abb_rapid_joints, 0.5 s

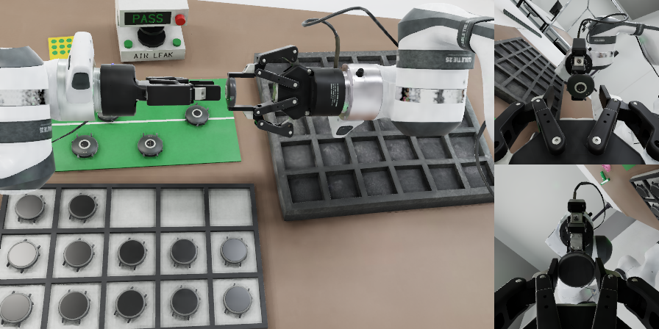R joints 2 11 2 -126 90 92 -3, 504 -98 233, -6 100 -1, -69 -5 -72, 46. L joints -19 13 -12 -123 -111 113 95, 505 -66 232, 7 -100 0, -70 -5 71, 70. Camera 3 -1 858, 51 -15 -85, -4 -99 15
T_ROB_R: MoveAbsJ [1.6,10.6,2.2,-126.4,90.3,92.2,-2.6], vmax, fine, tool0;
T_ROB_R: g_MoveTo 46.5;
T_ROB_L: MoveAbsJ [-19.3,13.0,-11.6,-122.8,-111.3,112.9,94.6], vmax, fine, tool0;
T_ROB_L: g_MoveTo 70.0;

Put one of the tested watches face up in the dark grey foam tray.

T_ROB_R: MoveAbsJ [-2.8,7.4,-2.1,-126.1,77.3,91.7,1.4], vmax, fine, tool0;
T_ROB_R: g_MoveTo 6.7;
T_ROB_L: MoveAbsJ [-18.6,7.8,-9.9,-123.9,-97.4,120.5,84.8], vmax, fine, tool0;
T_ROB_L: g_MoveTo 69.9;
